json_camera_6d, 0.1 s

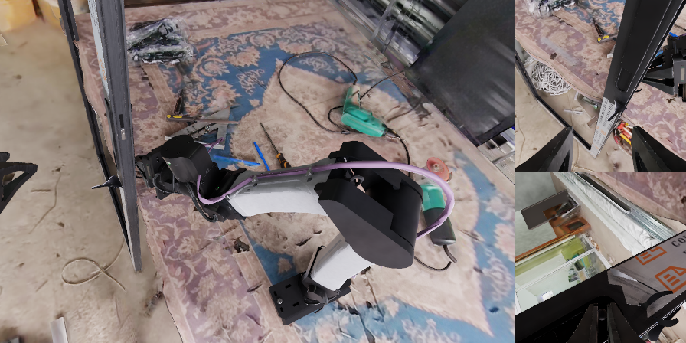R -253 -22 574, -85 -27 46, -1 87 49, 6. L -344 -9 372, 16 -34 92, 92 38 -2, 38. Camera 675, 20 -50 -84
{"right": {"position": [-0.253, -0.022, 0.574], "rotation": [0.533, -0.410, 0.740, -0.014, 0.870, 0.493], "gripper": 0.006}, "left": {"position": [-0.344, -0.009, 0.372], "rotation": [0.344, -0.858, -0.381, 0.924, 0.381, -0.023], "gripper": 0.038}}

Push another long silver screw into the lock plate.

{"right": {"position": [-0.253, -0.022, 0.574], "rotation": [0.533, -0.410, 0.740, -0.014, 0.870, 0.493], "gripper": 0.020}, "left": {"position": [-0.344, -0.009, 0.372], "rotation": [0.344, -0.858, -0.381, 0.925, 0.380, -0.022], "gripper": 0.038}}
